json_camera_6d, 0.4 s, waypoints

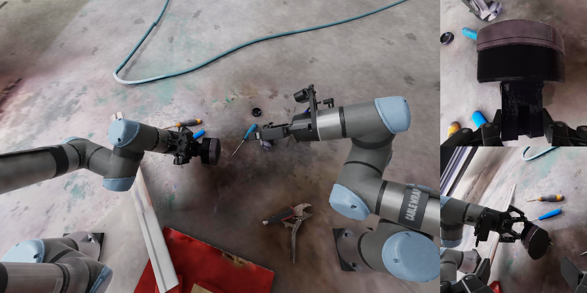R 103 -34 558, -82 10 57, 55 -16 82, 88. L -101 10 749, 50 15 85, -13 99 -10, 52. Camera 785, 0 -39 -92
{"right": {"position": [0.103, -0.034, 0.558], "rotation": [-0.172, -0.983, -0.071, 0.552, -0.156, 0.819], "gripper": 0.088}, "left": {"position": [-0.101, 0.010, 0.749], "rotation": [0.858, 0.056, -0.510, -0.126, 0.986, -0.105], "gripper": 0.052}}

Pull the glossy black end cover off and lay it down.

{"right": {"position": [0.027, -0.027, 0.611], "rotation": [-0.171, -0.983, -0.070, 0.552, -0.154, 0.819], "gripper": 0.088}, "left": {"position": [-0.080, -0.042, 0.706], "rotation": [0.567, -0.132, -0.813, 0.007, 0.988, -0.156], "gripper": 0.012}}
